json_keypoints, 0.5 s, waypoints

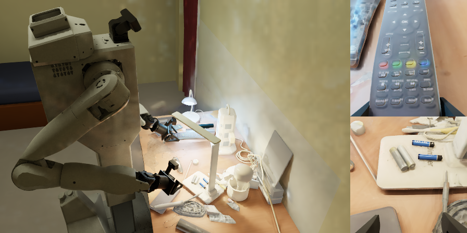R 229 -310 114, 78 25 -58, 31 -95 0, 54. L 392 86 43, 79 -20 -59, -30 -95 -9, 54. Camera -140 -1201 1141, 31 77 -56, 93 -37 0
{"right": {"points": [135.7, -340.3, 183.3, 217.2, -274.8, 113.9, 240.1, -344.9, 113.9]}, "left": {"points": [297.4, 109.8, 113.3, 380.4, 51.0, 39.6, 403.0, 121.4, 46.3]}}

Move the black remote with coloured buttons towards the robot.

{"right": {"points": [135.5, -340.4, 183.1, 217.1, -274.7, 113.7, 240.0, -345.3, 113.6]}, "left": {"points": [278.8, 99.8, 99.4, 364.2, 48.7, 26.2, 381.4, 104.3, 30.8]}}
